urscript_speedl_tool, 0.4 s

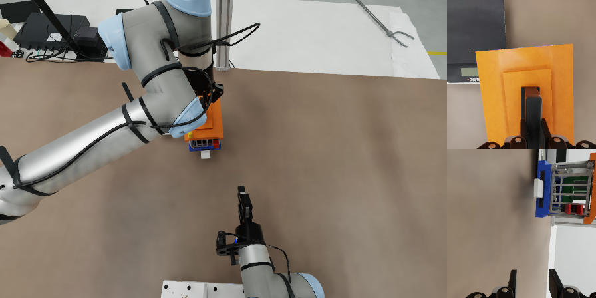R 77 628 118, -9 37 92, -5 -93 37, 36. L -51 500 362, 0 100 0, 100 0 2, 16. Camera 725, 3 92 40, 100 -3 0

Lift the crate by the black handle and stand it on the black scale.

speedl(in_tool([0.000, 0.000, 0.000, 0.00, 0.00, 0.00]), a=5) # right
rq_move(150) # right
speedl(in_tool([0.168, -0.177, -0.010, -0.01, 0.01, 0.02]), a=5) # left
rq_move(255) # left
